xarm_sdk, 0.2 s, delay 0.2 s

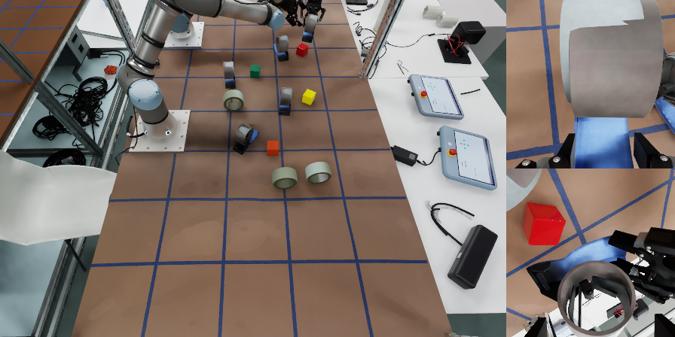R 688 195 209, 73 14 -67, 24 87 43, 88. L 738 258 122, -17 -52 -84, -98 18 8, 54. Camera 430 -1154 989, -1 50 -86, 100 0 -1
right.set_servo_cartesian([688.4, 194.6, 209.2, 147.2, 36.8, 143.5])
right.set_gripper_position(850)
left.set_servo_cartesian([738.1, 258.0, 121.5, 174.5, -32.7, -97.5])
left.set_gripper_position(518)

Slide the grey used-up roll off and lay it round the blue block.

right.set_servo_cartesian([705.8, 196.3, 193.0, 145.9, 37.3, 143.2])
left.set_servo_cartesian([738.1, 258.0, 121.4, 174.5, -32.7, -97.5])
left.set_gripper_position(130)
